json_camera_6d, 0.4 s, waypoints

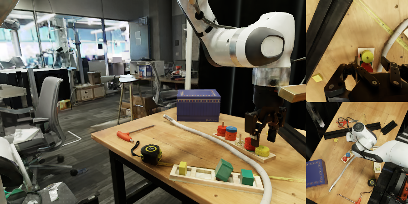R 321 116 581, 3 97 23, -91 13 -40, 62. Camera 316, -4 -97 -24
{"arm": {"position": [0.321, 0.116, 0.581], "rotation": [0.419, 0.198, -0.886, -0.907, 0.128, -0.401], "gripper": 0.062}}

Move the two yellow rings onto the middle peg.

{"arm": {"position": [0.323, 0.140, 0.589], "rotation": [0.420, 0.202, -0.885, -0.907, 0.128, -0.401], "gripper": 0.062}}
